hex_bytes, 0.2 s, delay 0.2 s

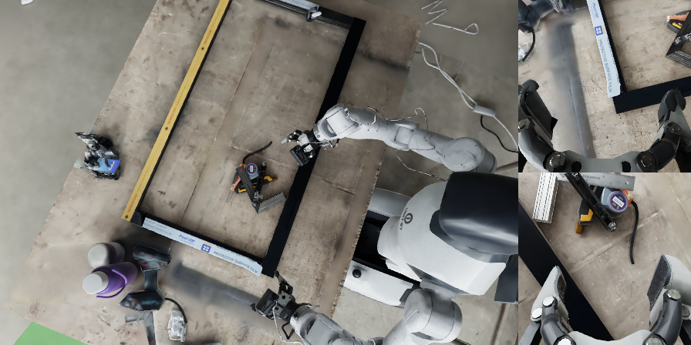R 126 1285 318, -65 71 -29, -60 -24 76, 97. L 20 1192 -170, -69 57 45, 56 2 83, 120. Camera 1451, 0 98 18, 100 0 0

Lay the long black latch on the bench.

9A17D59CC96E6FD68330E800800800800800800000
